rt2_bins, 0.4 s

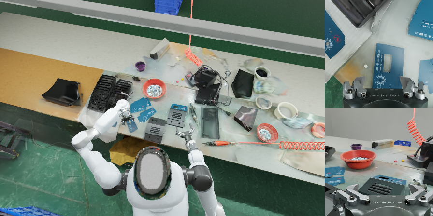R 422 -215 154, 95 16 -27, 17 -98 2, 102. L 507 234 37, 0 2 -100, 46 -89 -2, 75. Camera -82 -32 1408, 47 -2 -88, -6 -100 -1

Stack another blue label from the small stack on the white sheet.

0 128 128 128 128 128 128 0 127 119 120 128 128 118 67
